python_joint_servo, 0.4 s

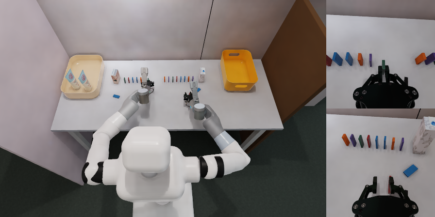R joints 21 43 -36 -103 64 32 -33, 563 -233 60, 85 10 -51, 10 -99 -3, 27. L joints -49 11 57 -66 -71 26 46, 680 38 60, 85 -7 -53, -4 -100 6, 6. Camera -193 -46 1184, 50 -1 -87, -3 -100 -1
right.servo_j([0.359, 0.747, -0.626, -1.806, 1.125, 0.553, -0.568])
right.gripper.move(0.027)
left.servo_j([-0.863, 0.196, 0.996, -1.157, -1.231, 0.452, 0.806])
left.gripper.move(0.006)

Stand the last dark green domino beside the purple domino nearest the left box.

right.servo_j([0.344, 0.703, -0.620, -1.815, 1.135, 0.575, -0.693])
right.gripper.move(0.026)
left.servo_j([-0.890, 0.142, 1.038, -1.055, -1.179, 0.417, 0.811])
left.gripper.move(0.000)
